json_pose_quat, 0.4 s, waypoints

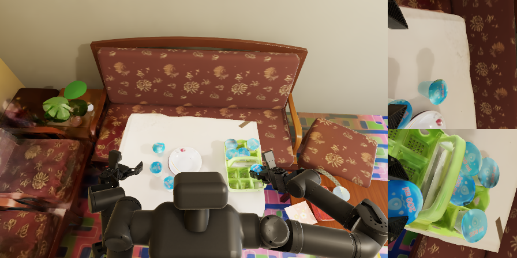R 375 -315 76, 53 22 -82, 40 -92 0, 56. L 375 328 150, 78 -23 -58, -26 -96 3, 108. Camera -140 2 1232, 55 2 -84, 4 -100 0
{"right": {"position": [0.375, -0.315, 0.076], "rotation": [0.059, -0.934, -0.193, -0.296], "gripper": 0.056}, "left": {"position": [0.375, 0.328, 0.150], "rotation": [0.072, 0.882, -0.112, 0.452], "gripper": 0.108}}

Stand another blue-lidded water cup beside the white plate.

{"right": {"position": [0.363, -0.316, 0.146], "rotation": [0.059, -0.933, -0.193, -0.297], "gripper": 0.042}}
